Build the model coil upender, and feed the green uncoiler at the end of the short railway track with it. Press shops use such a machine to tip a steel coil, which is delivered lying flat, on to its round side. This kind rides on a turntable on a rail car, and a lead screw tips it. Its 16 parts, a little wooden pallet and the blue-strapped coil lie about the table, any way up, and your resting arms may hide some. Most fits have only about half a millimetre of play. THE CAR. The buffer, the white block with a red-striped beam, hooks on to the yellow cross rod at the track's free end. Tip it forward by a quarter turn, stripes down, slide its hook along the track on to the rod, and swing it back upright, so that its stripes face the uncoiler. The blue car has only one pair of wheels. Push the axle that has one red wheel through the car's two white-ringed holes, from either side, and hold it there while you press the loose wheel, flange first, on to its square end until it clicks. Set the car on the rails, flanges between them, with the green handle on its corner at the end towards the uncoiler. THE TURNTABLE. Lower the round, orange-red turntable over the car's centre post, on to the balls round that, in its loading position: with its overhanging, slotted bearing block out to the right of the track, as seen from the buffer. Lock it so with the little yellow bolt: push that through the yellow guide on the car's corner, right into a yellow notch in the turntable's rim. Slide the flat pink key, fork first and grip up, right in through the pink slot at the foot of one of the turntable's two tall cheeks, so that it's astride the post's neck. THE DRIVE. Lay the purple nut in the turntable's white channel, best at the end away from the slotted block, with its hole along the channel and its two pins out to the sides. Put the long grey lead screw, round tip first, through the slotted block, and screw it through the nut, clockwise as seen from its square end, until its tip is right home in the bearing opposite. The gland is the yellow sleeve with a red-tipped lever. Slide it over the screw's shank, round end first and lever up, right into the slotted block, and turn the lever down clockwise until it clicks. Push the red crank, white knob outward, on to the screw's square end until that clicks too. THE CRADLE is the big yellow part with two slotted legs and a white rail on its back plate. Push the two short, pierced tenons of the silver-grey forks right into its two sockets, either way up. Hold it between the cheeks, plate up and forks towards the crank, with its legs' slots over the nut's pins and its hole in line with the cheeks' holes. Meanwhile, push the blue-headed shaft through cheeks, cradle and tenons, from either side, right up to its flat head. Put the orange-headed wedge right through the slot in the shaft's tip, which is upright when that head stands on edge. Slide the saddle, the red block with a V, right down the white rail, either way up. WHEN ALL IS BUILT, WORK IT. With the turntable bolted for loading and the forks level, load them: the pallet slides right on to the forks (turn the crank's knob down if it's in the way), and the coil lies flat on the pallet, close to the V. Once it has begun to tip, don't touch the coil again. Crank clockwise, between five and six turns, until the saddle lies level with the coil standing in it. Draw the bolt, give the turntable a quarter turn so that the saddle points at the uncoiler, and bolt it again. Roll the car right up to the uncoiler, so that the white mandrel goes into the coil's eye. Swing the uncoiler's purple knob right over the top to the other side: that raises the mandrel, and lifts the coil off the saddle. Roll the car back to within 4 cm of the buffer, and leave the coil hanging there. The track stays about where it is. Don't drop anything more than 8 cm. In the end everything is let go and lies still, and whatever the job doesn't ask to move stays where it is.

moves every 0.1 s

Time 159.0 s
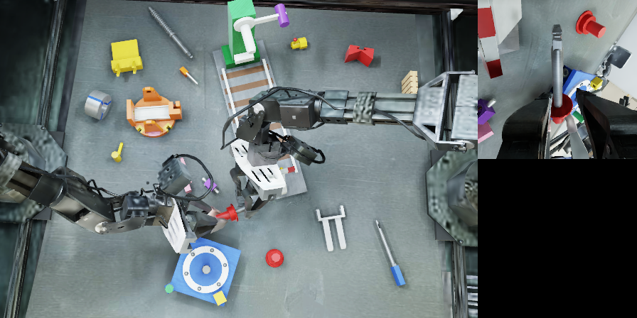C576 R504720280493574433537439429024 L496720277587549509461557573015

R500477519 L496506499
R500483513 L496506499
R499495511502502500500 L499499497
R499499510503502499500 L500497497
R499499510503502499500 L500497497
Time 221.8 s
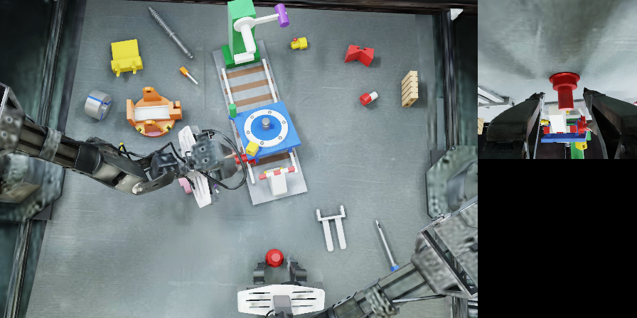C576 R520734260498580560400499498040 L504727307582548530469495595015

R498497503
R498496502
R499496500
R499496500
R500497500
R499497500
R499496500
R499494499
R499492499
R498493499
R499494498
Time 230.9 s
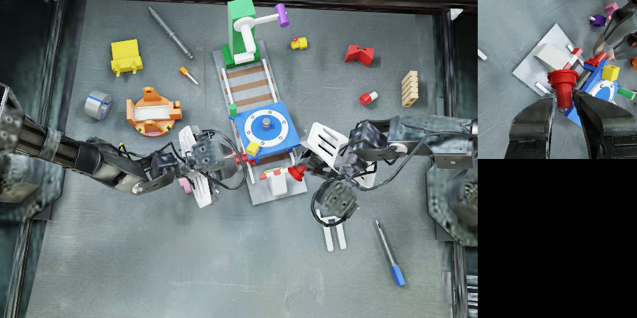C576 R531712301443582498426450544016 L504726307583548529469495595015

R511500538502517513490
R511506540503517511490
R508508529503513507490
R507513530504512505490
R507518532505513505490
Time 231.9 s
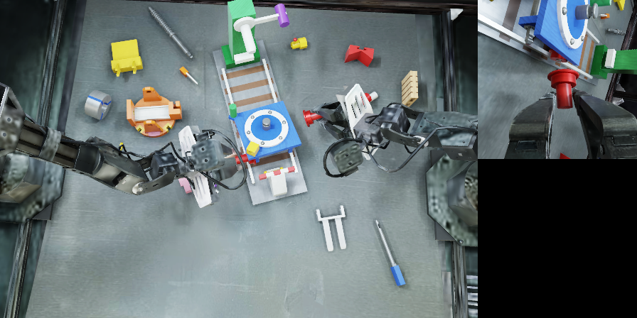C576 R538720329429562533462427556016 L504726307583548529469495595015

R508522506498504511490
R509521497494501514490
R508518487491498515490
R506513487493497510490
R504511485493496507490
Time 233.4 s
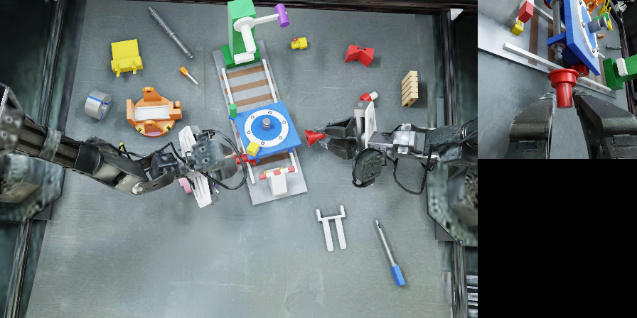C576 R539727320412543520482430569016 L504726307583548529469495595016

R501506497
R501506497
R501506497
R501507497
R501506497
R501506497
R501506497
R501506497
R501506497
R501505497
R501506497
R501505497
R501506497
R501505497
R501506497
R501506497
R501505497
R501505497
R501506497
R501505497
R501506497
R501505497
R500505497
R497505496498499501490 L499501500
R494504495497498502490 L499501499
R495504495497498501490 L498502500
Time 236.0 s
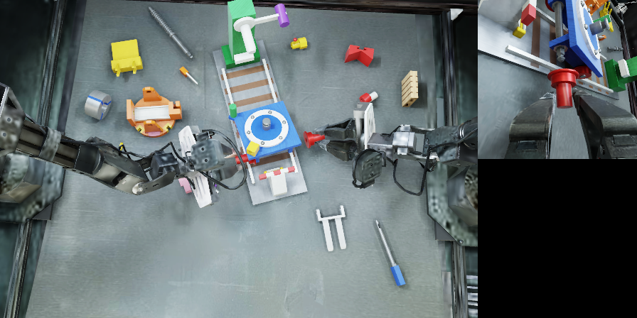C576 R539728319411542519482431570016 L504726307583548529469495595016

R494504496 L498503500
R494504497 L498503499
R492504496 L498503499
R492505496 L497503500
R494505497 L497503499
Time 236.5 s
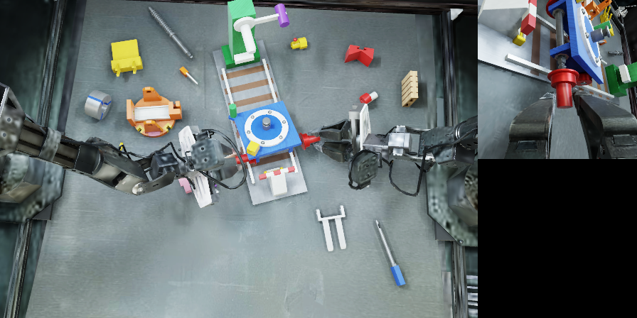C576 R536727318411541518482431570016 L504726307583548530469496595016

R497505497 L497503499
R498505498 L497503500
R498505499 L497504500
R499506498 L497503500
R499504498 L497503499
R499504499 L497503499
R499504499 L497503500
R499504498 L497503499
R499504499 L497503499
R499504498 L497504499
R499504499 L497503500
R499504499 L497504500
R499504498 L497503499
R499504499 L497504500
R499504499 L497503500
R499504499 L497503500
R499504498 L496504500
R499504499 L497503500
R498503499 L497503500
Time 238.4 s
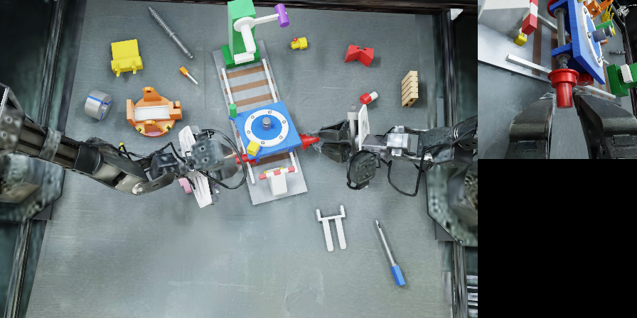C576 R536728318411542518482431570016 L504726307583548530469496595016

R498502499 L497503499
R499502498 L497504500
R499502498 L497503500
R499502498 L497503500
R499502498 L497503499
R499503498 L497503499
R499502499 L498503500
L497503500
L497503500
L497503499
L497503500
L497503500
L497503500
L497503499
L497503499
L498504499
L496504500
L495505498500500500490
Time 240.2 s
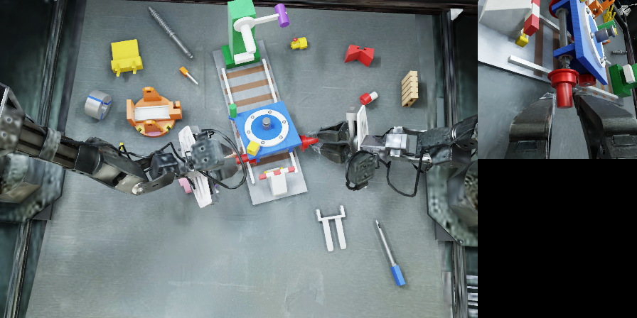C576 R536729318411542518482432571016 L504726307583547530468496595016

L496505499
L496506499
L496506499
L495507499
L495507500
L496507499
L496507500
L495508499
L495508500
L495508500
L495508499
L495508499
L495507499
L495507499
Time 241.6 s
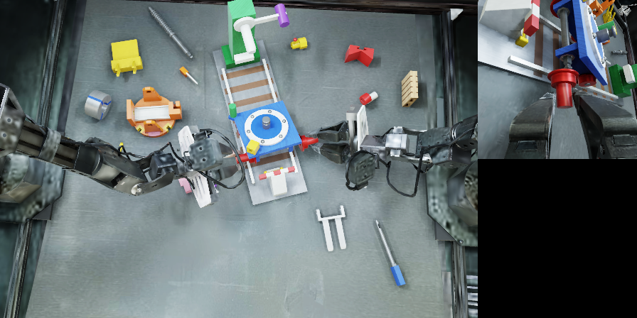C576 R536729318411542518482432571016 L504725307584546530468496595015

L495507500
L495507499
L495507500
L496507500
L496507499
L496507500
L496507499
L496507499
L496506500
L496505500
L496505499
L496504500
L497505500
L497505500
R502498501499499500490 L498502500
R505496503498500500490 L499500499500500500490
R503496503
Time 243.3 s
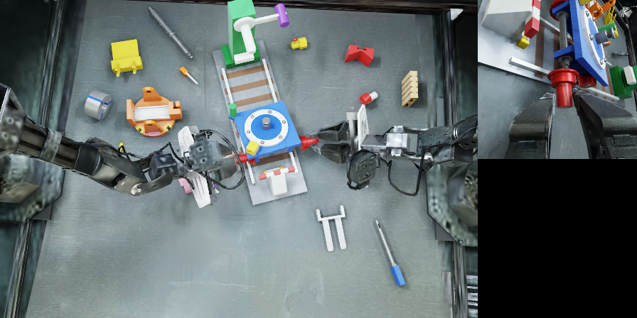C576 R536728318411542516481433572016 L504726307584546530468496595015

R499498502
R497499500
R498499500
hold
hold
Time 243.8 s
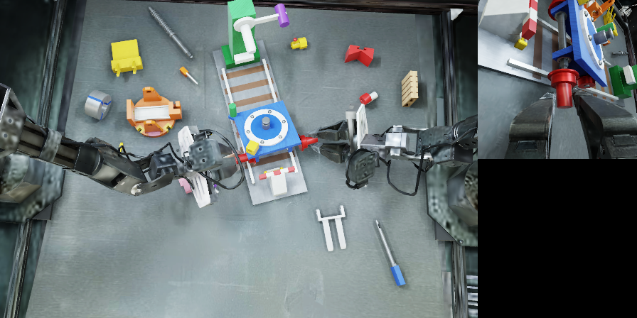C576 R535728318411542516481433572016 L504726307584546530468496595015

L499501499
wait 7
R501499501
R501499502499500500490
R500498502
R499500501
R497500500
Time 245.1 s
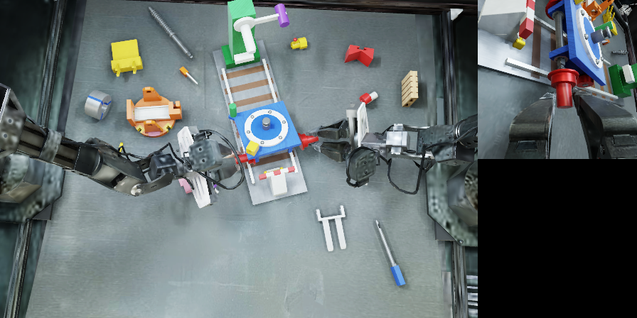C576 R536727318411543516482434572016 L504726307583546530468496595016

R497500499
R496500498
R496501498
R496501497
R496501497
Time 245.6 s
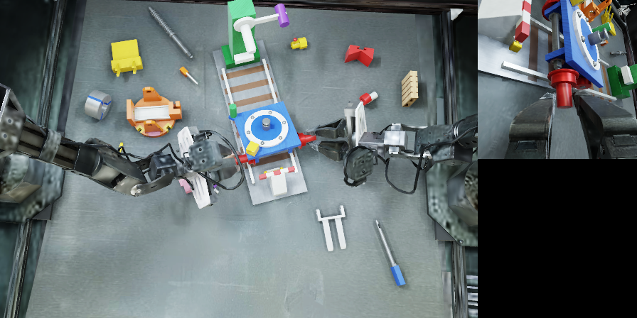C576 R534727319411542517482434573016 L504726307584546530468496595016

R497502496
R496501496
R495501496
R494501496
R500500500500500500490
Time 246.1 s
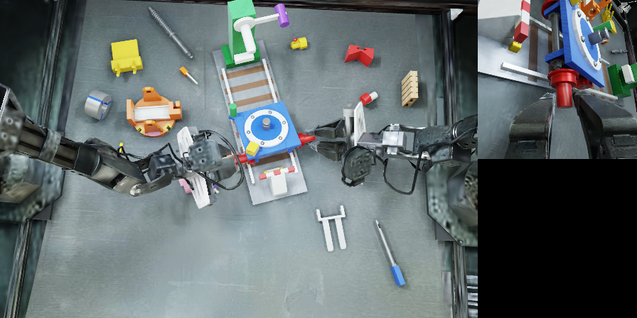C576 R534727319411543518483434573016 L503726307583546530468496595016

R500500500
hold
hold
R504500500
R510501500502499501490
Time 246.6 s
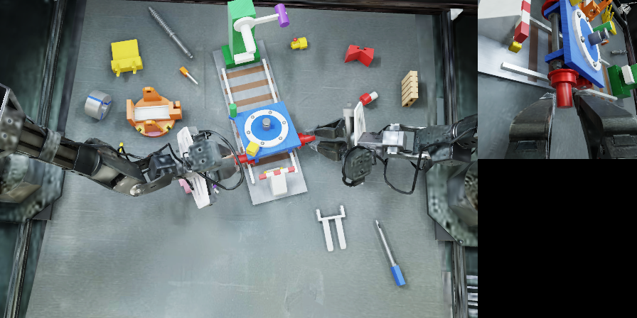C576 R534727319411542517483434573016 L503726307583546530469496595016

R514502501502498502490
R517504500502498501490
R514505500
R509505499
R506505498
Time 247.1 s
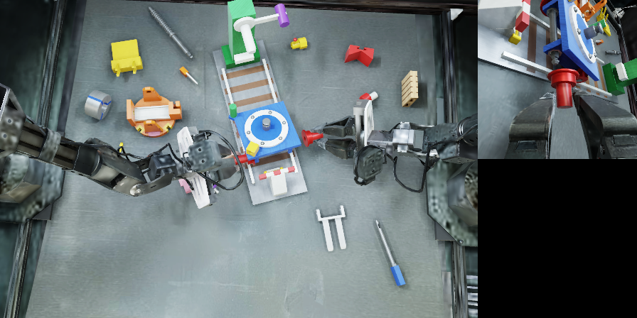C576 R538726320410539517484432571016 L503726307583546530469496595016

R501505497
R498505496
R496505495
R496504495
R495503496
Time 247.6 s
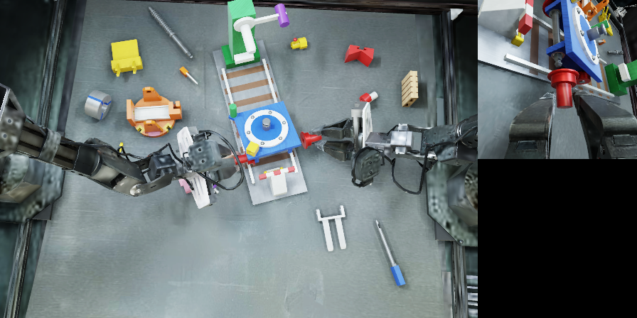C576 R537727319410540517483432572016 L503726307583546530469496595015

R493503496
R494503495
R496503496
R498503498
R499503498
